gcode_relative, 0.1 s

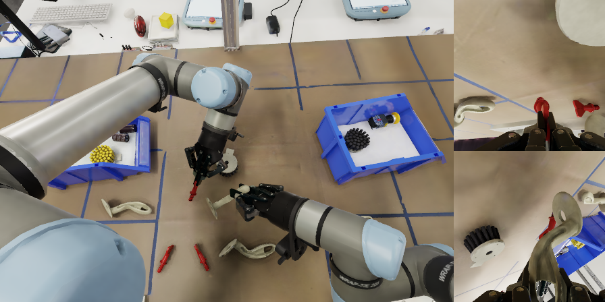R 360 -11 147, 46 71 -53, -49 70 52, 30. L 410 103 81, -67 39 -63, -51 -86 0, 5. Camera 227 -10 687, 41 4 -91, -2 -100 -6

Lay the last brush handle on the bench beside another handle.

T1 G91 G1 X-6.5 Y-6.2 Z-8.6 A3.7 B10.7 C-2.7 S0.4
T2 G91 G1 X-0.1 Y-0.2 Z-1.6 A0.1 B-0.2 C-0.2 S28.2
